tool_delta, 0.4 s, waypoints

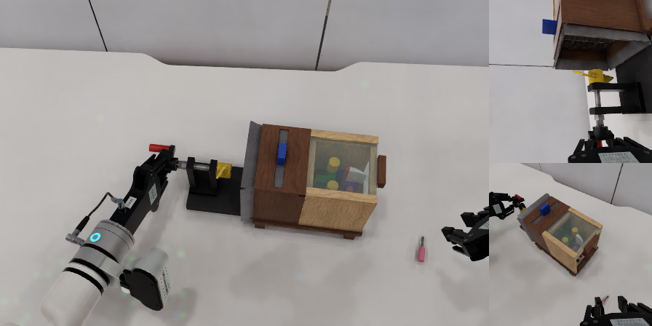R 267 602 220, -27 88 38, 82 0 57, 28. L -119 697 360, 38 21 90, -3 98 -22, 20. Camera 776, 0 89 46, 100 0 0

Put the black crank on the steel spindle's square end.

R500500500500500500499 L508500502500500500486
